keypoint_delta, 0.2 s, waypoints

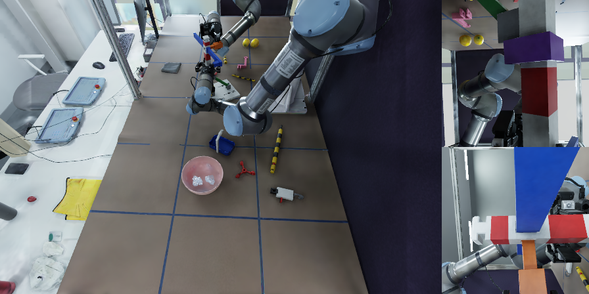R -22 666 1186, 11 1 -99, 1 100 1, 44. L -74 730 1124, 9 0 100, -100 1 9, 57. Camera 1016, -1 82 58, 100 2 0

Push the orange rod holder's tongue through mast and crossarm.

R542501510452496499453505499 L500500500495499500504501499
